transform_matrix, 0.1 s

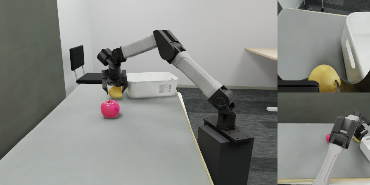R 497 307 36, 70 -13 -70, -16 -99 2, 74. Camera -662 550 393, 91 -29 -29, -31 -95 0
matrix: 0.698 -0.158 0.699 0.497 -0.094 -0.987 -0.129 0.307 0.710 0.024 -0.704 0.036; gripper: 0.074

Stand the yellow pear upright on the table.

matrix: 0.689 -0.162 0.707 0.500 -0.103 -0.987 -0.126 0.307 0.718 0.014 -0.696 0.039
